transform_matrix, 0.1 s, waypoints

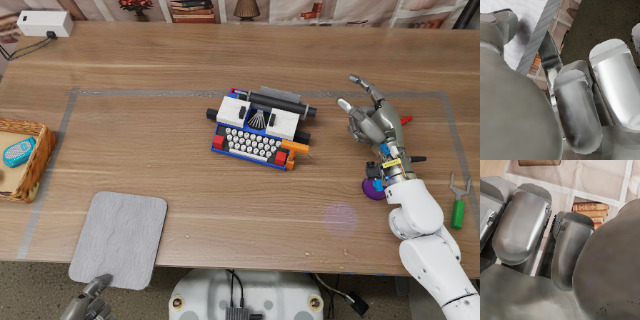R 624 -195 180, 45 89 7, -84 39 38, 95, tips -78 -111 229, -76 -226 228, -30 -138 134, -6 -138 134, 8 -149 123. L 275 300 5, 78 -62 1, 0 -1 -100, 17, tips -61 152 218, -62 179 220, -35 150 122, -17 156 123, 5 158 114. Camera 182 13 778, 44 1 -90, 1 -100 -1
right matrix: -0.313 -0.838 0.447 0.624 0.233 0.388 0.892 -0.195 -0.921 0.384 0.074 0.180; gripper: 0.095; thumb: -0.078 -0.111 0.229; index: -0.076 -0.226 0.228; middle: -0.030 -0.138 0.134; ring: -0.006 -0.138 0.134; little: 0.008 -0.149 0.123
left matrix: -0.622 0.004 0.783 0.275 -0.783 -0.005 -0.622 0.300 0.002 -1.000 0.006 0.005; gripper: 0.017; thumb: -0.061 0.152 0.218; index: -0.062 0.179 0.220; middle: -0.035 0.150 0.122; ring: -0.017 0.156 0.123; little: 0.005 0.158 0.114

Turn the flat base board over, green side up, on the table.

left matrix: -0.623 0.008 0.782 0.282 -0.782 0.005 -0.623 0.303 -0.008 -1.000 0.003 0.004; gripper: 0.000; thumb: -0.058 0.156 0.216; index: -0.060 0.174 0.218
